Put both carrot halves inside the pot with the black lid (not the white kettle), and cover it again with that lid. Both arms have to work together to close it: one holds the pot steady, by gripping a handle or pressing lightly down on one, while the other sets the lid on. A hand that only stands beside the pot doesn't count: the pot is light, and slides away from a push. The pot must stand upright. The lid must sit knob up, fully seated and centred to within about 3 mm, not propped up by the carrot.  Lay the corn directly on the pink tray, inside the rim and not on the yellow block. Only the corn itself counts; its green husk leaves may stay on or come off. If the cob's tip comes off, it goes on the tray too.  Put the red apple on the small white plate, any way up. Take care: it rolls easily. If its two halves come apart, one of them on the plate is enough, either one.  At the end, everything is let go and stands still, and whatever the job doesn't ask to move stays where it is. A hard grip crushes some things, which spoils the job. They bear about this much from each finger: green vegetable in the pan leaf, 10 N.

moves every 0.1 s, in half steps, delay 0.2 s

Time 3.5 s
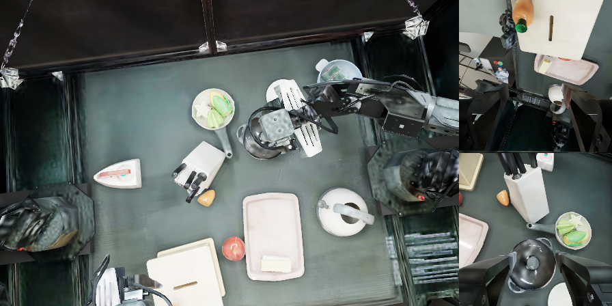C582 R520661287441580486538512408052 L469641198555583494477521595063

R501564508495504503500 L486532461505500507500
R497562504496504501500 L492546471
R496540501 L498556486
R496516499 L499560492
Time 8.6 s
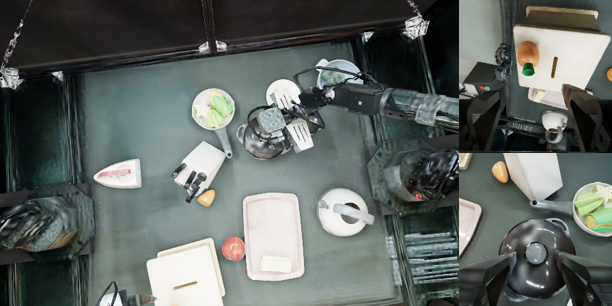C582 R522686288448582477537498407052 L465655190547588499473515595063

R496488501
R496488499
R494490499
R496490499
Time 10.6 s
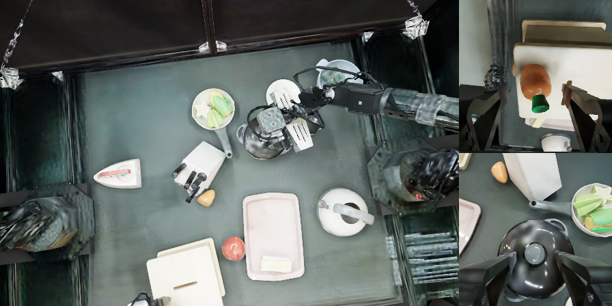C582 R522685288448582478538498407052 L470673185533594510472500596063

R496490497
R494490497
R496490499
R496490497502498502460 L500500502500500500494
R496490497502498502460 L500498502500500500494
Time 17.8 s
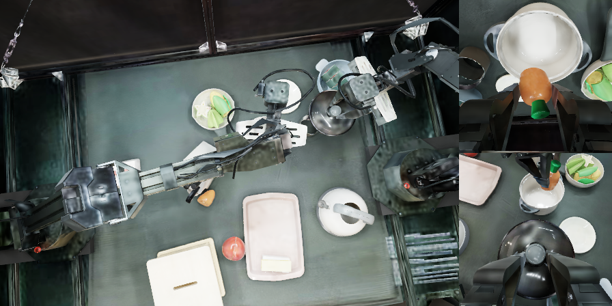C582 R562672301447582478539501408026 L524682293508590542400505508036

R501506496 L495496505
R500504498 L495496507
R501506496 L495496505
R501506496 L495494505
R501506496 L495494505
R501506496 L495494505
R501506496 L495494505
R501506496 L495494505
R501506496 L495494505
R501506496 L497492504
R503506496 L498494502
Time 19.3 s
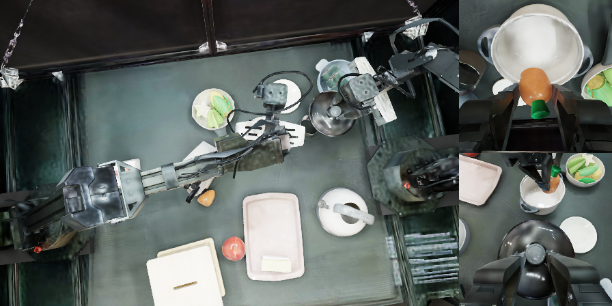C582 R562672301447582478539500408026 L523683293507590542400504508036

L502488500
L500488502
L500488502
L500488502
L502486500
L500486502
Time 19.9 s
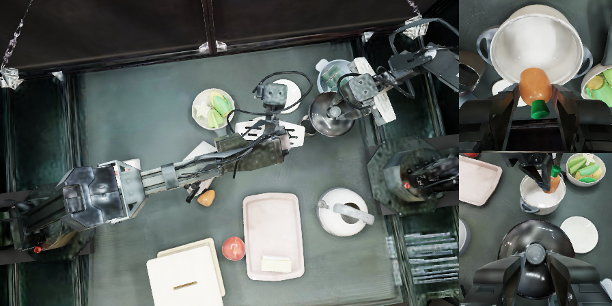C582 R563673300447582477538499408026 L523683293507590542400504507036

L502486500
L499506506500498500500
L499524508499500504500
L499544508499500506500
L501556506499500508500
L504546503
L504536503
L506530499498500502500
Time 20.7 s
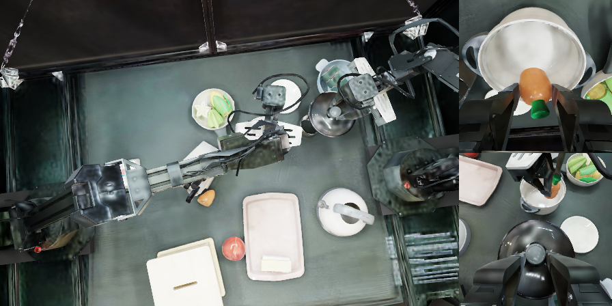C582 R563673300447582477538499408026 L522692294503591541400500507036

L502530498
L502520498
L504508501
L504502501500500498514
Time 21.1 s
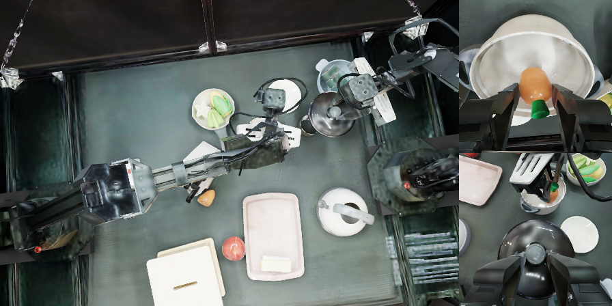C582 R563673300447582477538499408026 L522696294501591541400498507036

L504500501500500498508
hold
hold
hold
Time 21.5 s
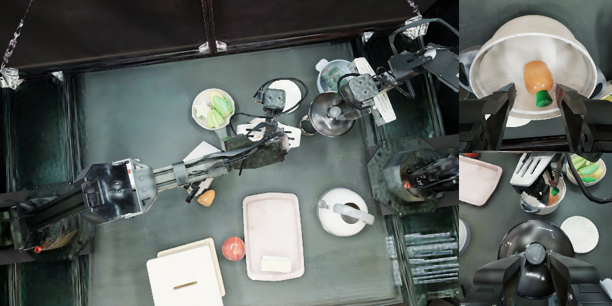C582 R563673300447582477538499408026 L522696294502591541400499507044

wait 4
L499482492
L501464482
L503436482
L507416481
L498390471
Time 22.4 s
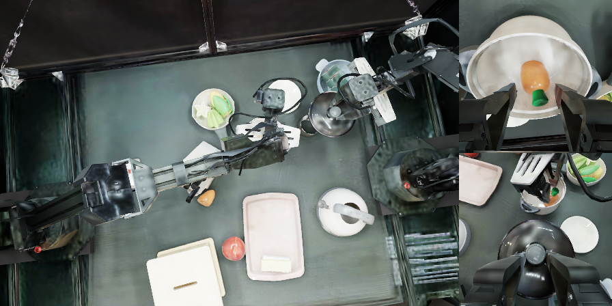C582 R563673300447582477538499408026 L521694294500591540400497505044

L490378460501506496500
L488408458497528510500
L486450461492548523500
L484478461492558529500
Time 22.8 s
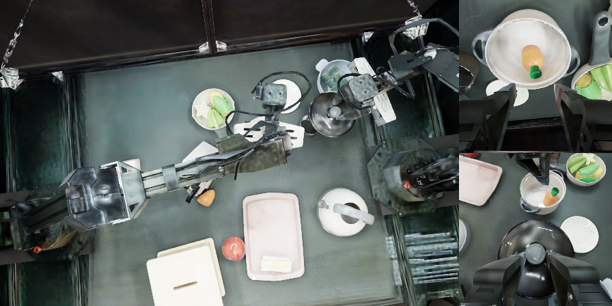C582 R563673300447582477538499408026 L519677289500592539401494515044

L484480461490558527500
L479484450490560527505
L472488443488562527505
L468490441488562527505
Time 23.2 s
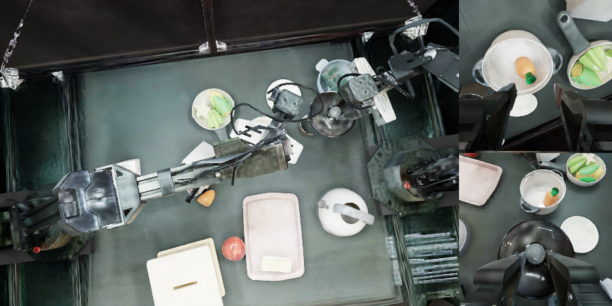C582 R563673300447582477538499408026 L516676285497594535413480545045

L469492439488562525500
L469494439489562523500
L466494442487562522500
L466494440487564522500
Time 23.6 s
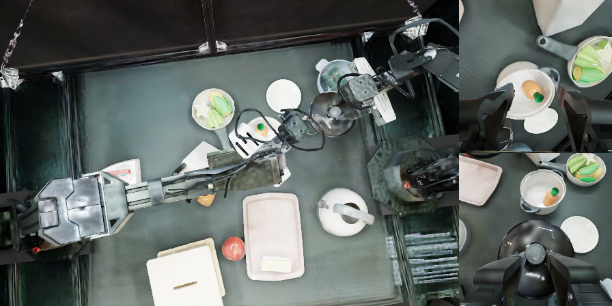C582 R563673300447582477538499408026 L509675275493595529444472578050

L466496440487564522500
L468496441485564520506
L468498441485564518506
L468498443485564518505
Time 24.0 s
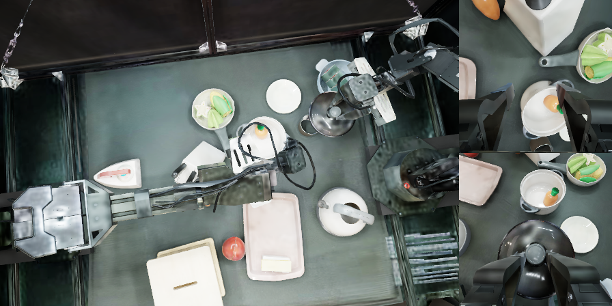C582 R563673300447582477538499408026 L504675267490596525478474594052

L468498441483564518500
L466500440483564518500
L466498442483564516500
L471502449483564516500
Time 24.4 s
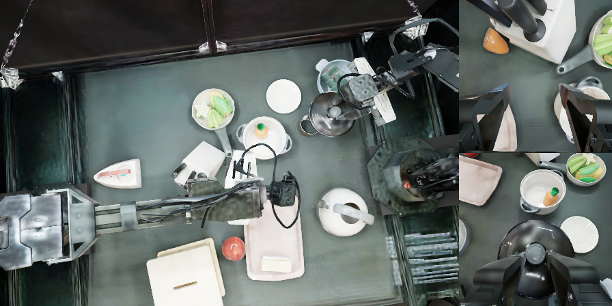C582 R563673300447582477538499408026 L498675259488597520519483597057

L476506456483564516500
L481508463484560514506
L482510469484556512506
L479528463489534506500
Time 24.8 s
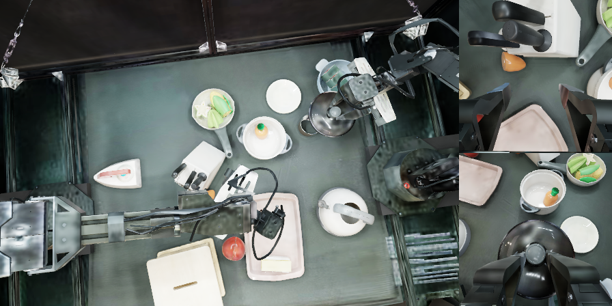C582 R563673300447582477538499408026 L494676252485598516556495583059

L476546458493514503500
L481560463498506502500
L488566472
L492546483
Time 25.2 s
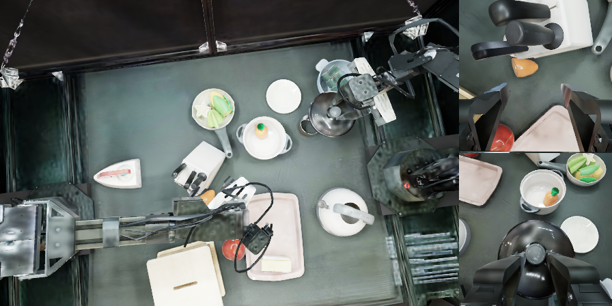C582 R563673300447582477538499408026 L491682248485598515568499574062

L494530489
L495518491
L493516491
L493512491
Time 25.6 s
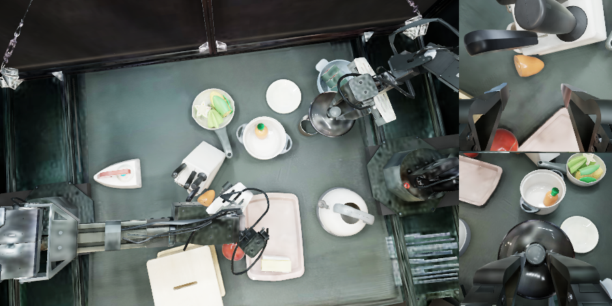C582 R563673300447582477538499408026 L491686247486598515568499573062

L495512491
L493514491
L495514491
L495512491
L495512491
L495512491
L495512491
L496512489
L495512491
L493514491
L494514489
L495510491
L497510491
L497508493
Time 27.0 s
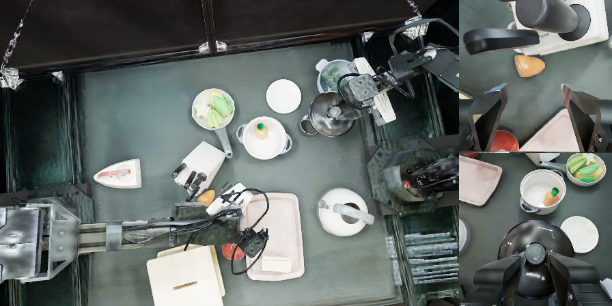C582 R563673300447582477538499408026 L491687246485598515568499573062

L497508493
L497506493
L499506494
L499506496
L497504495
L497504495
L498502498
L494508499
L492512501
L492512501
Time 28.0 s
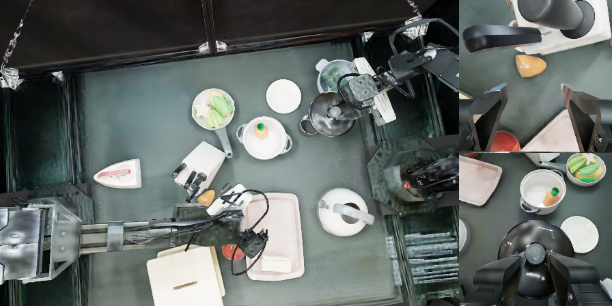C582 R563673300447582477538499408026 L490687246485598515568500573062

L491514505498500502500
L491512507
L491512507
L491512509499500504500
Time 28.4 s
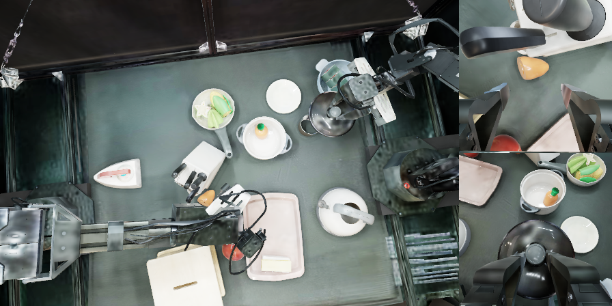C582 R563673300447582477538499408026 L489690246484598514568500573062

L490514511
L490512511
L490514511
L488516512
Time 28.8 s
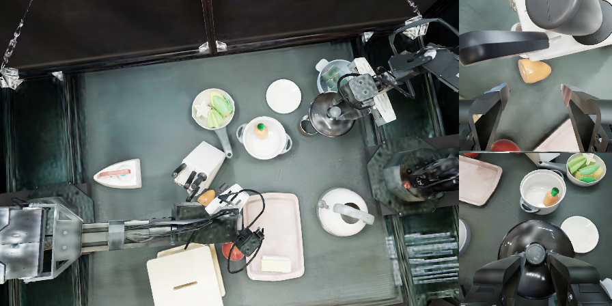C582 R563673300447582477538499408026 L488691246483598514568501573062

L490514511499500504500
L490516513
L490516511
L488514510
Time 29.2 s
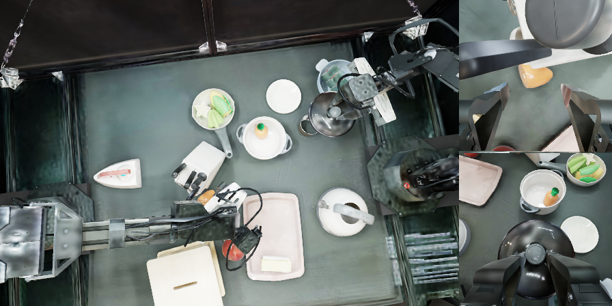C582 R563673300447582477538499408026 L487693247482597514568502573062

L490514511499502504500
L490516511
L492516511
L493516509
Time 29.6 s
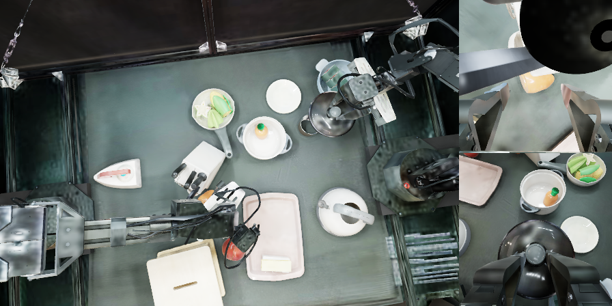C582 R563673300447582477538499408026 L486696248481597514568503573062

L493518509499500504500
L493516507
L495516507
L495518507
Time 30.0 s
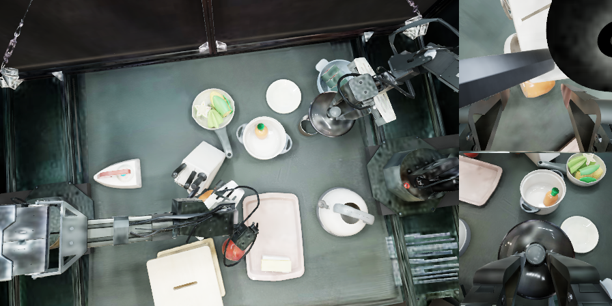C582 R563673300447582477538499408026 L485698248480597514568504573062

L495516507
L495514507
L495514507499500504500
L495514505
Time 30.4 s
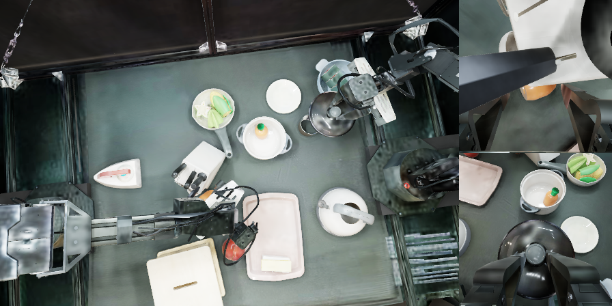C582 R563673300447582477538499408026 L485700248480597514568504573062

L495512505
L497510506
L499508506
L497510506
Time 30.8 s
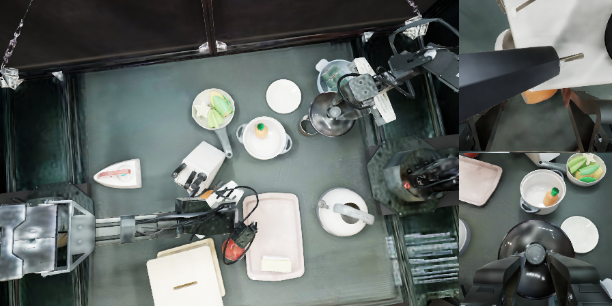C582 R563673300447582477538499408026 L485701248479597514568505573062

L497510506
L497510506
L495512505
L495512505
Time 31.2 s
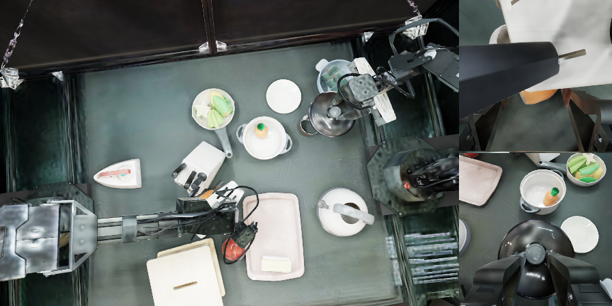C582 R563673300447582477538499408026 L485703248479597514569504573062

L495512505499500504500
L495512505
L500500500500500500500
L500500500
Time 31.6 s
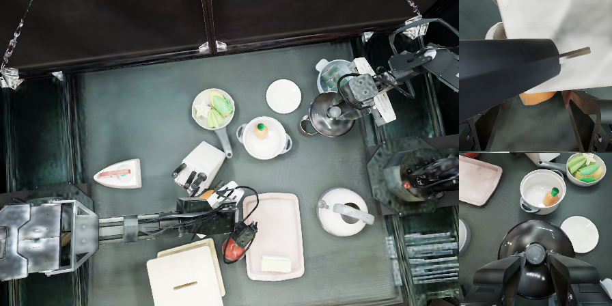C582 R563673300447582477538499408026 L485703248479597514569504573062

L498498500
L498498502
L500494502
L496496501
L497494506
L496496512500498500500
L496492516500496500500
L493494517
L496492514
L497494510
L497494506500498500494
L497492506500498500494
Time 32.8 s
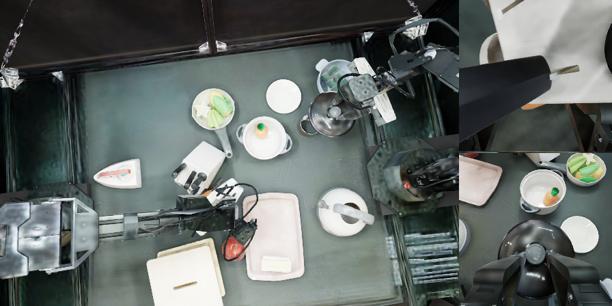C582 R563673300447582477538499408026 L484703250478597514568505574061

L497494506500498500489
L501492504500498498489
L501494506500498498489
L499494506500500498489
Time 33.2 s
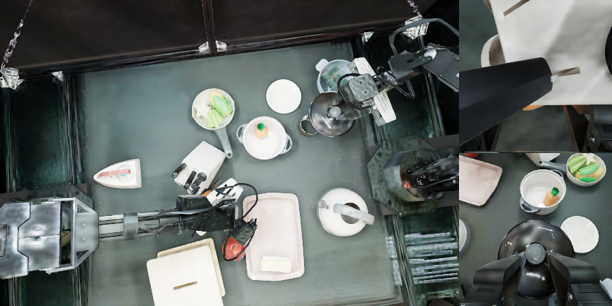C582 R563673300447582477538499408026 L484703250478597514567505574050

L499494504500500498494
L499494506500498498494
L499494506498498500494
L499492504498500498504
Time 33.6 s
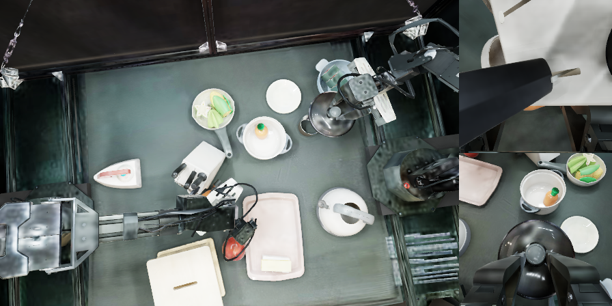C582 R563673300447582477538499408026 L484703250478597514567505574049

L499494506
L499494506
L499494506
L499494506
L499494506
L499494506
L499492506
L499494504
L500496502
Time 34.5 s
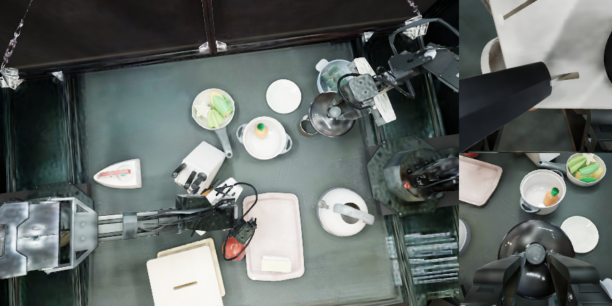C582 R563673300447582477538499408026 L484703250478597514567504574049

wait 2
L505488495
L509478491
L518466489
L524456489
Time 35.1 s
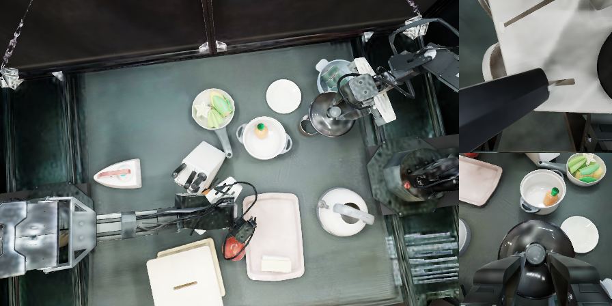C582 R563673300447582477538499408026 L484702250478597513567505574049

L534436487
L544420486
L556426506496500489500
L563440528491498480500
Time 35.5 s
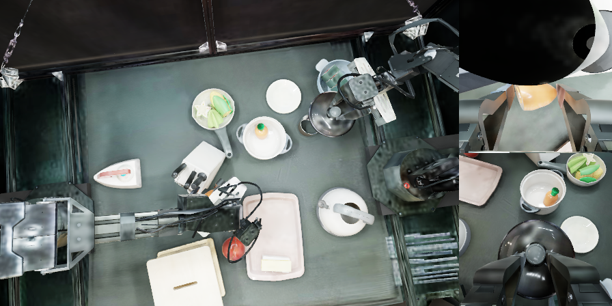C582 R563673300447582477538499408026 L489691249478597513567505575049

L552460532491496480500
L552470546489494478500
L557474551487494476500
L564476558486494474500
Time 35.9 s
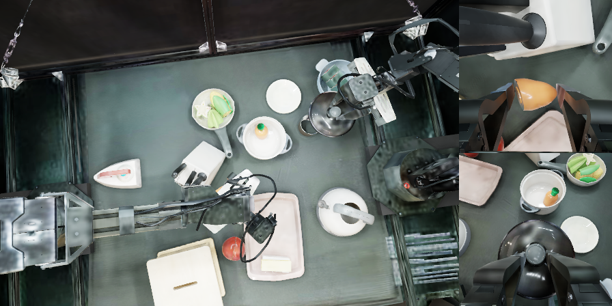C582 R563673300447582477538499408026 L496685254487599508566503575049

L550486544489496480500
L550488544489496480500
L556484547487496478500
L564482556486494474500
